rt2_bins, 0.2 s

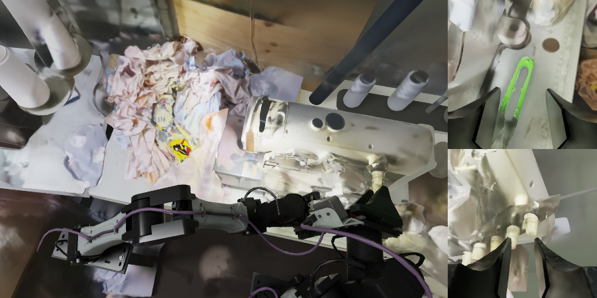R 219 -351 304, 100 4 -9, 9 -41 91, 29. L 217 -328 28, 26 -91 -34, -96 -26 -2, 56. Camera 7 -95 867, 39 9 -91, 21 -98 0

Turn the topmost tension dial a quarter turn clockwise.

0 128 127 128 128 128 128 168 129 128 127 128 129 130 91
